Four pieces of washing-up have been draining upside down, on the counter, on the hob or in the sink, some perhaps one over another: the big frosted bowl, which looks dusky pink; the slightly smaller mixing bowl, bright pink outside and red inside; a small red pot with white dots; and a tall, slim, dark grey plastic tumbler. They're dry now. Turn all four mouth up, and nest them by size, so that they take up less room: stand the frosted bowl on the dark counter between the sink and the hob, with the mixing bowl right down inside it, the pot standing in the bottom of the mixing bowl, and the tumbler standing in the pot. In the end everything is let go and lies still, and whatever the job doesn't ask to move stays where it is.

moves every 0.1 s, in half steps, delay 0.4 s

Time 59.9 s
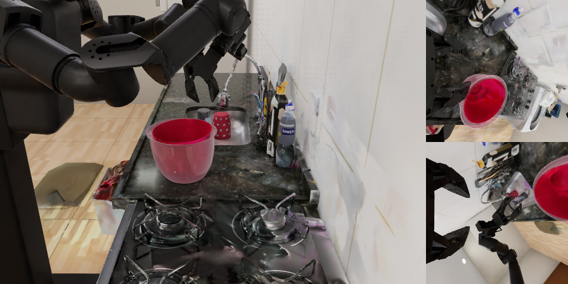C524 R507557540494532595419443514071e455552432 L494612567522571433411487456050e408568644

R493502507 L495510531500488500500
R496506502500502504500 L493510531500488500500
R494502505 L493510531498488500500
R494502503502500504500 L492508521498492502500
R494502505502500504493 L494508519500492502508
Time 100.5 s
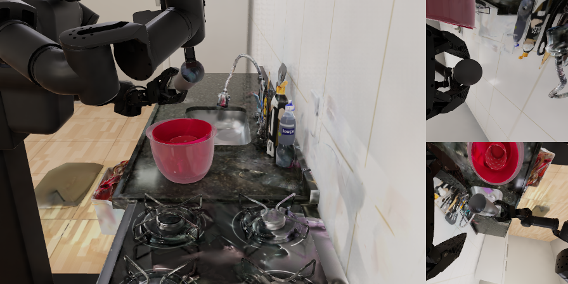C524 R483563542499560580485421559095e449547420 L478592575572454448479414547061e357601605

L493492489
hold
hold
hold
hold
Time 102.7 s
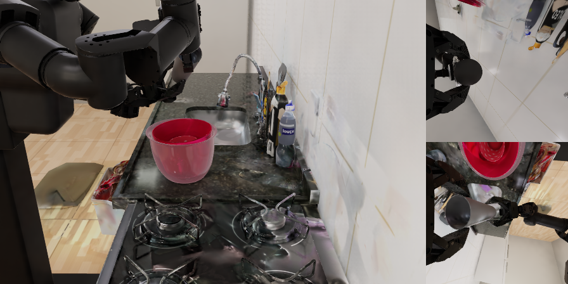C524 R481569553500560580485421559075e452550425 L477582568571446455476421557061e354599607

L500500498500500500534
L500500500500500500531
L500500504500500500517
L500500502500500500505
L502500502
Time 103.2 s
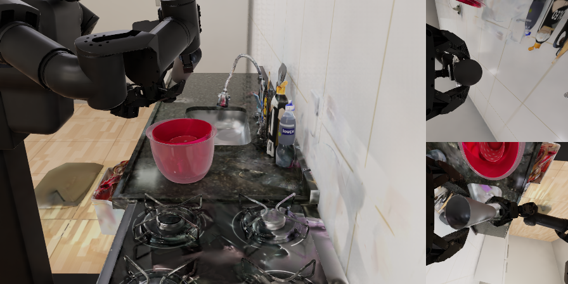C524 R480570553499560580485421559075e452551425 L477582567571446455476421556070e354599607

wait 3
R503494492498500498490 L493506507
R506488481496500496490 L483512512
R508482477496500496490 L479520514
R506486481487498493490 L479520514
R502492486479498490490 L479518514
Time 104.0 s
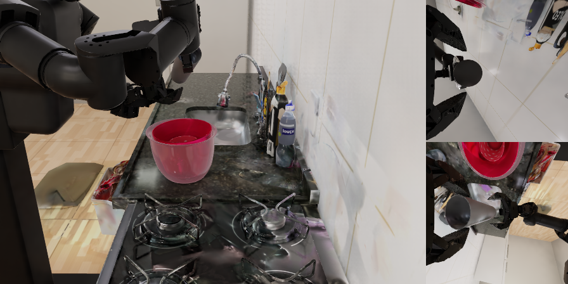C524 R480570553499560580485421559075e452550425 L477582568570446454476421557095e354599607

R499490492479496488490 L479518512
R498492498487498493490 L487512507
R497498492481496492490 L489510507
R496508480470494487490 L485512510
R496506480468494483490 L491510507
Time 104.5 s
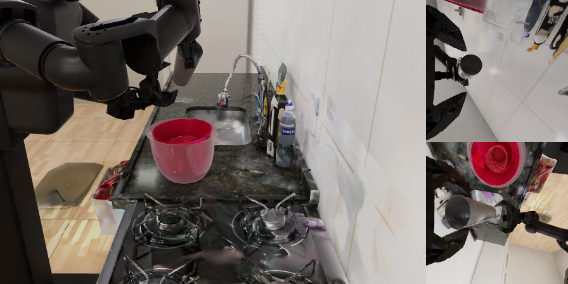C524 R482567548502569573481429568075e453545426 L472586571570445455475421557095e351597608

R496508478466494484490 L498504502
R494510481468492485490
R494510483472492487490
R496510484477494490490
R496510486481496492490
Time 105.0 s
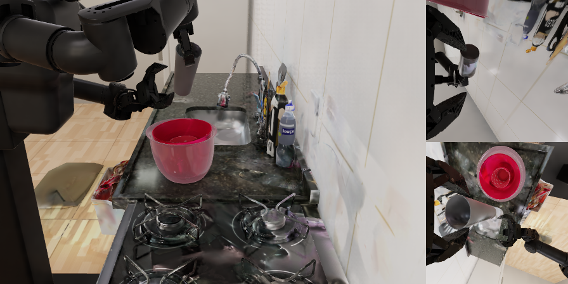C524 R481569543508583555472449581075e456538430 L469588573571446455476421557095e350596609

R498510486481496492490
R497510488481496494490
R497508490485496494490
R497506492491496495490
R499506492491496495490
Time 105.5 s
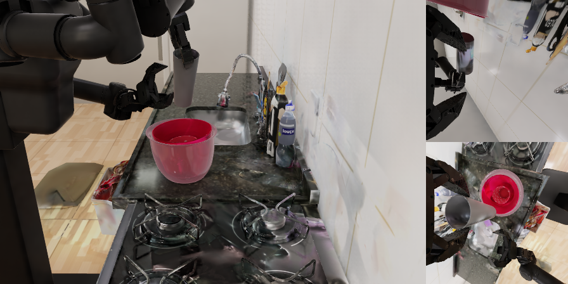C524 R480572538514592536465471589075e458531436 L469588573571446454476421556095e350596609

R499508490487498495490
R499508492487498495490e499470510
R499506492489498495490e497468508
R503502490489498495490
R499504492492498497490
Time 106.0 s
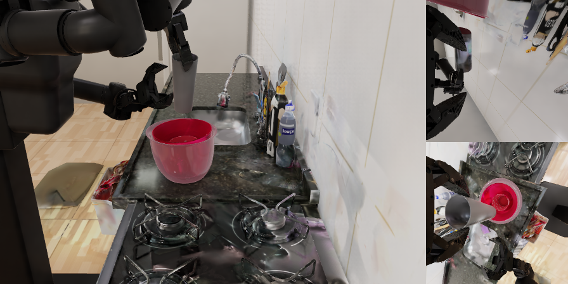C524 R480574536517595526461483591075e459528439 L469588573571446454476421556095e350596609

R499506492492498497490
R499504494492498497490e497474506
R498504496494498497490e494472505
R501504494493498495490
R499508494494498497490
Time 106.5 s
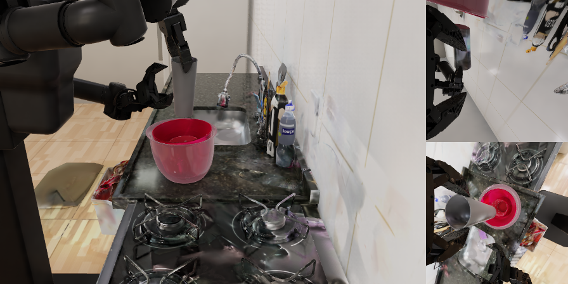C524 R480576534519596518460491591075e459524441 L469588573571446454476421556095e350596609

R499508494494498497490
R501508494494498497490
R502508496494498499490e496478504
R500506496e494476505
R504500496
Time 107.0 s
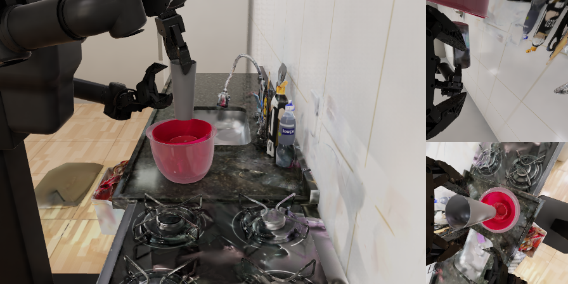C524 R479578533521597513458497591075e459520442 L469588573571446454476421556095e350596609

hold
hold
hold
R488500497
R475500497
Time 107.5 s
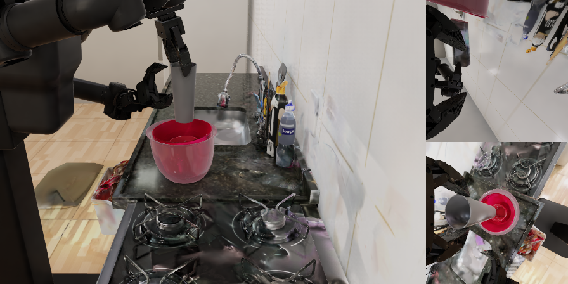C524 R479579532522597511457500590075e458518443 L469588573571446454476421556095e350596609

R477500496
R490510497500500496490
R498522498
R500530496500500498490
R500528496
R498528498500502498490e500504496
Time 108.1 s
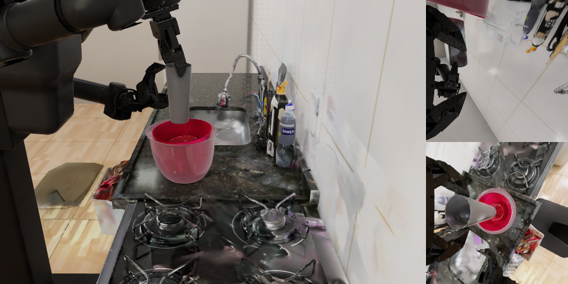C524 R476580532522597510457500590075e458517442 L469588573571446454476421556095e350596609

R500530498500502496490e500504496
R500530496499500494490
R500530496
R496534496500500498490
R498532498500500496490
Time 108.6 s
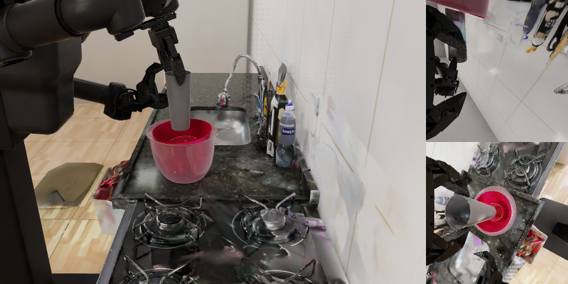C524 R476586532525596511458501591075e458519441 L469588573571446454476421556095e350596609

R496522498
R498522498
R502526498
R500532498
R500532498
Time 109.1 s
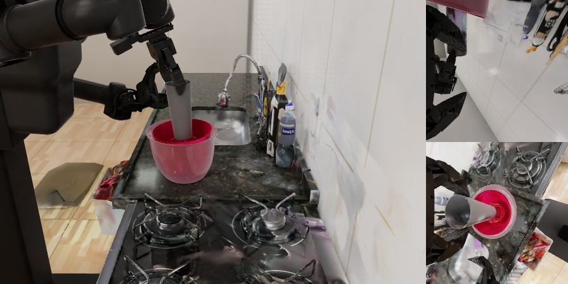C524 R476593532529595511458503591075e459522441 L469588573571446454476421556095e350596609

R498534500
R498534500
R498522500
R498520498
R500526500
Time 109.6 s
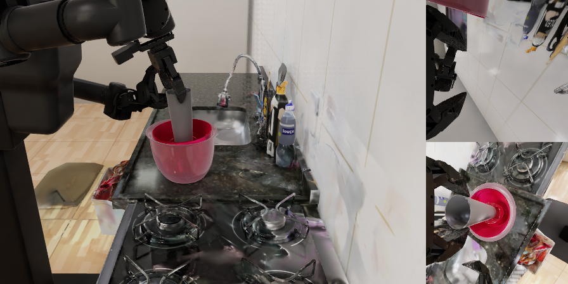C524 R476599532529595511458503591075e459525441 L469588573571446454476421556095e350596609

R498534500
R498532500
R498528500
R500526500
R500524500
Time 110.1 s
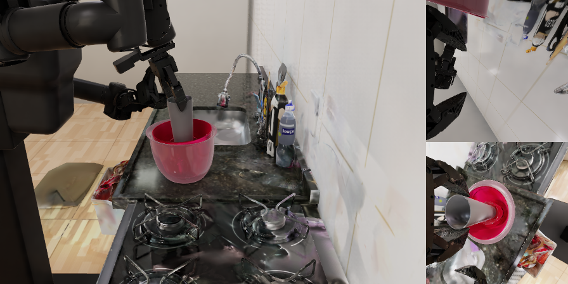C524 R477605532529595511458503591075e460528441 L469588573571446454476421556095e350596609

R500522500
R500520500
R500518500
R500516500
R500516500
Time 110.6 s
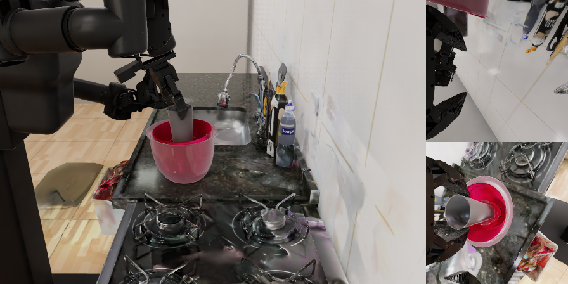C524 R477612532529595511458503590075e460531442 L469588573571446454476421556095e350596609

R500514500
R500512500
R500512500
R500510500
R500510500
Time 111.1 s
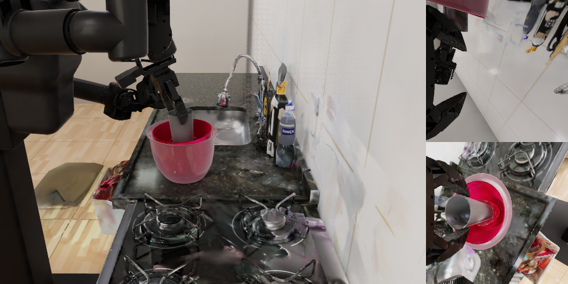C524 R477615532529595511458503590075e461533442 L469588573571446454476421556095e350596609

R500512500
R500512500
R500512500
R500512500
R500510500
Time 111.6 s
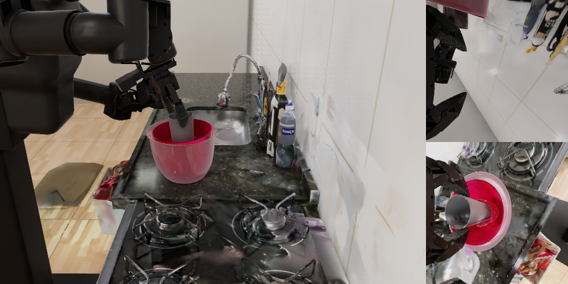C524 R477618532529595511458503590075e461534442 L469588573571446454476421556095e350596609

R500508500
R500510500
R500508500
R498504500
hold
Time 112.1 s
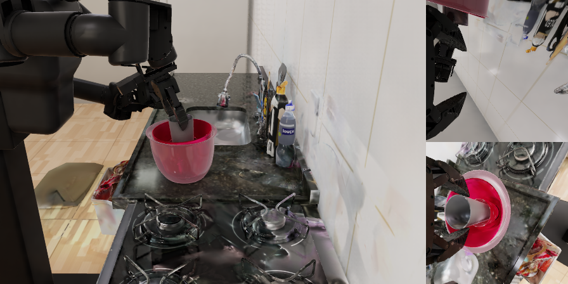C524 R477620532529595511458503591075e461535443 L469588573571446454476421556095e350596609

hold
hold
R498502502500500500520
R500502500500500500520
R500502500500500500518
R500500500500500500510
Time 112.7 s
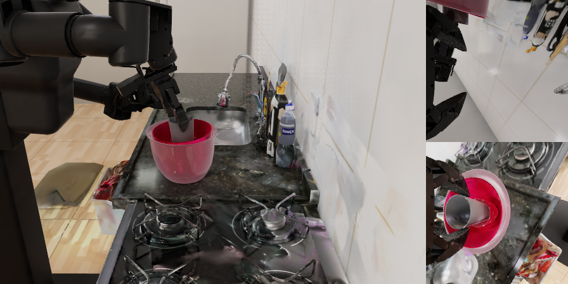C524 R477621532529595511458503591075e461536443 L469588573571446454476421556095e350596609

hold
hold
hold
hold
hold
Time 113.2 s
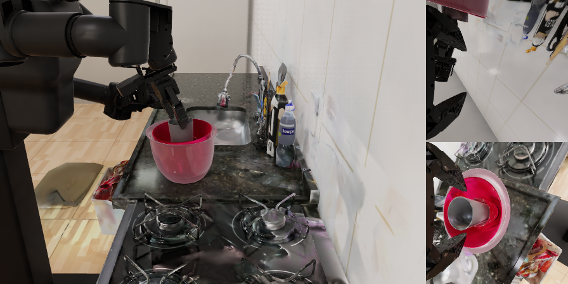C524 R477621532529595511458503591095e461536443 L469588573571446454476421556095e350596609

hold
R498488498
R494476497
R494456497
R492442497
R492436497
R492436497
R482436486
R471434475
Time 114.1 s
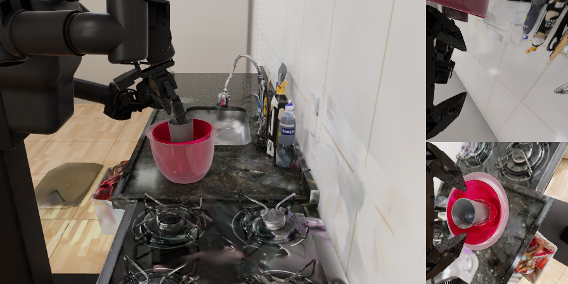C524 R475615531528595510458503591095e460533441 L469588573571446454476421556095e350596609

R471434475
R476434479
R489460487
R502484498
R502496500
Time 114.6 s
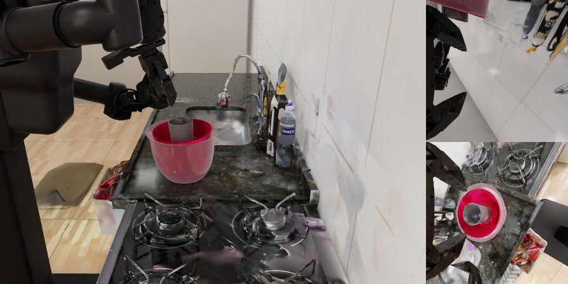C524 R469600527528595510457503590095e458526437 L469588573571446454476421556095e350596609

hold
hold
hold
hold
hold
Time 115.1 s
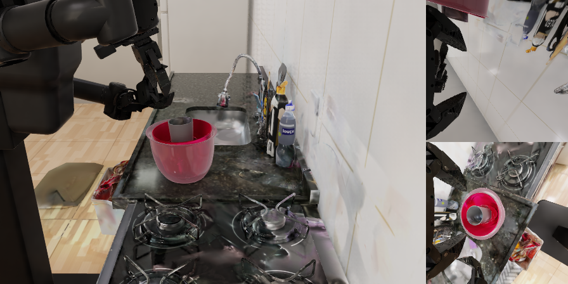C524 R466594525529595511457503590095e456523434 L469588573571446454476421556095e350596609

hold
hold
hold
hold
hold
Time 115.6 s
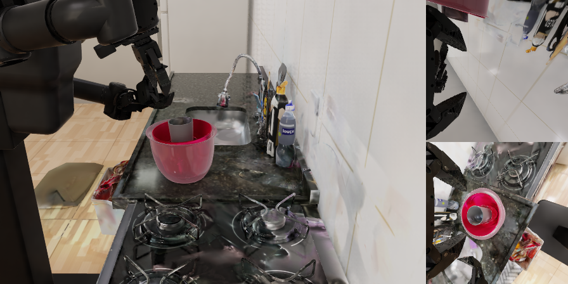C524 R466593525529595511458503590095e456523434 L469588573571446454476421556095e350596609

hold
hold
hold
hold
hold
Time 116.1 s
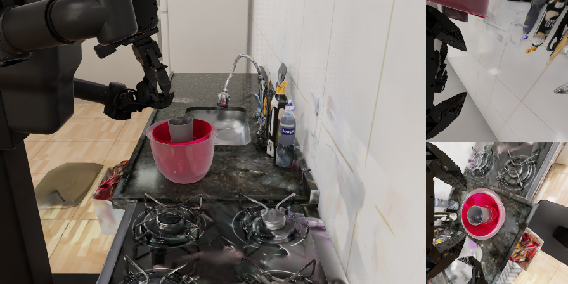C524 R467593525529595511458503591095e456523434 L469588573571446454476421556095e350596609

done
